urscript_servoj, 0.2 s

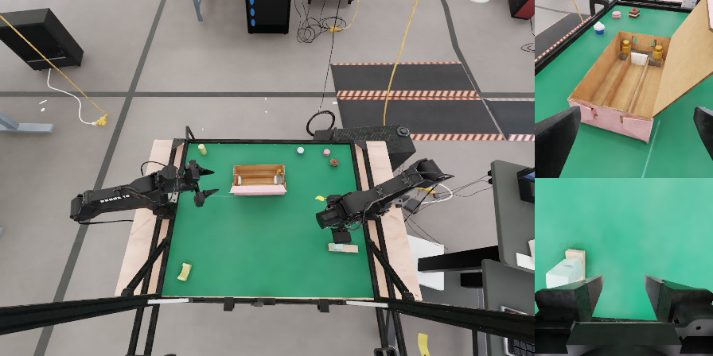R joints 22 77 50 -63 -1 -163, -76 -267 83, -1 0 -100, 100 6 -1, 52. L joints 18 24 16 -16 -2 0, 79 225 154, 29 -86 -42, -95 -32 0, 79. Camera -302 -5 1027, 41 1 -91, 1 -100 -1
servoj([0.3799, 1.3429, 0.8690, -1.1004, -0.0118, -2.8373]) # right
rq_move(88) # right
servoj([0.3131, 0.4261, 0.2759, -0.2875, -0.0281, 0.0019]) # left
rq_move(4) # left

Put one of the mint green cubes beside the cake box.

servoj([0.3691, 1.3709, 0.8000, -1.0065, -0.0117, -2.8600]) # right
rq_move(97) # right
rq_move(3) # left
